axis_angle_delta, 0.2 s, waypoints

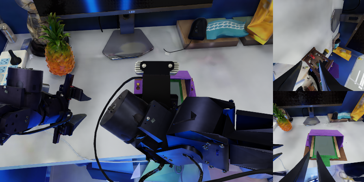R 326 -114 220, 81 -21 -55, -25 -97 -1, 18. L 404 44 130, 41 -58 -70, 59 -42 69, 45. Camera 71 -12 607, 59 -15 -80, -25 -97 0

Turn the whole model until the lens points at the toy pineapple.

right position: -2.5 -2.5 -0.1; rotation: -0.35 -0.91 -0.23 2.7; gripper: 2.6
left position: 0.0 0.0 0.0; rotation: -0.85 0.19 0.49 0.1; gripper: 4.5
